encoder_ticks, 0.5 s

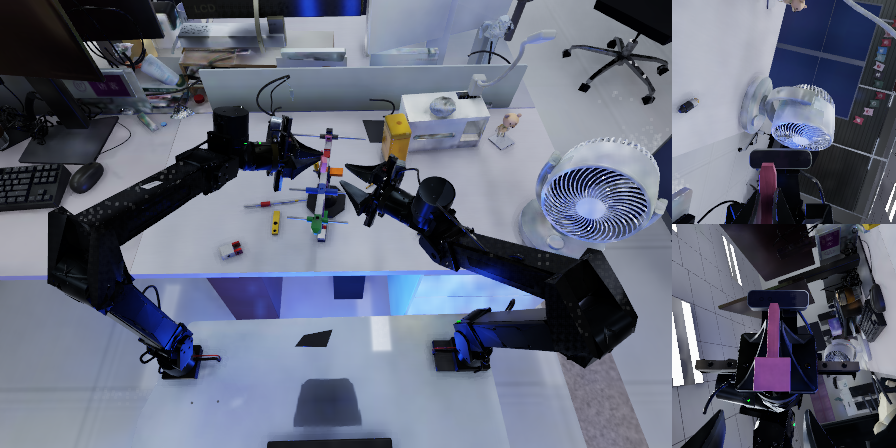R joints 30 67 27 45 -24 111, 290 -54 262, 59 81 5, -26 24 -93, 38. L joints -24 88 68 -4 45 -79, 347 5 261, 26 -92 -30, 25 -24 94, 7. Camera -195 -25 835, 54 0 -84, -3 -100 -1
2389,2812,2356,2565,1777,3315,38,1770,3051,2819,1999,2560,1150,7

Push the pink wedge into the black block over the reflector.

2423,2885,2415,2574,1808,3304,40,1770,3051,2818,2001,2560,1150,0
